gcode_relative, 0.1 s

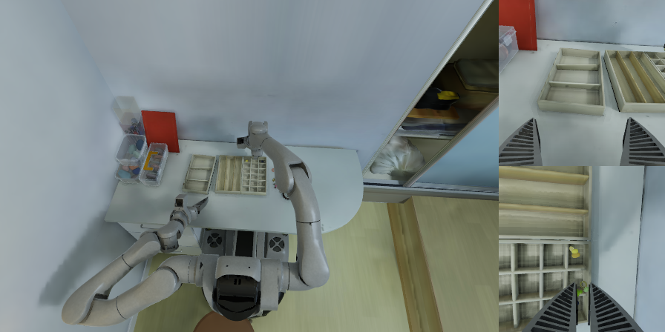R 657 -27 60, 26 1 -97, 97 1 26, 15. L 374 258 68, 78 -4 -63, 0 -100 7, 119. Camera -165 -32 1220, 55 2 -84, 6 -100 1

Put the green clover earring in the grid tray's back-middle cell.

T1 G91 G1 X0.0 Y0.0 Z0.0 A0.0 B0.0 C0.0 S12.3
